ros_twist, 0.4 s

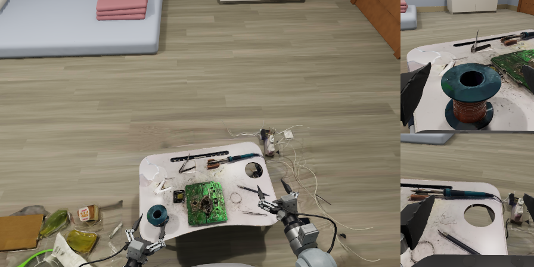R 420 -203 418, 95 17 -26, 18 -98 2, 92. L 326 237 351, 93 -33 -14, -34 -94 0, 92. Camera 133 72 1219, 55 -3 -84, -5 -100 0

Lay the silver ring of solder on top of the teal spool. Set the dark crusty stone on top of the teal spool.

right_twist: {linear: {x: 0.000, y: 0.000, z: 0.000}, angular: {x: 0.00, y: 0.00, z: 0.00}}
right_gripper: {position: 0.092}
left_twist: {linear: {x: 0.030, y: -0.106, z: 0.000}, angular: {x: 0.23, y: 0.63, z: 0.00}}
left_gripper: {position: 0.092}
